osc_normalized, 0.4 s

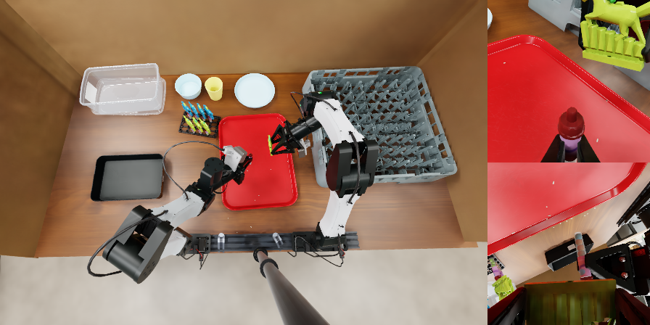R 328 -83 149, -31 76 -57, -90 -3 45, 54. L 289 6 125, 58 -74 -35, -71 -67 23, 10. Camera 29 30 895, 31 -1 -95, -2 -100 0

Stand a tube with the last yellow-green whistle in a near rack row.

[-0.004, 0.010, 0.000, 0.051, 0.122, -0.119, 0.14, 0.036, -0.114, -0.026, 0.039, -0.178, -0.183, 0.91]
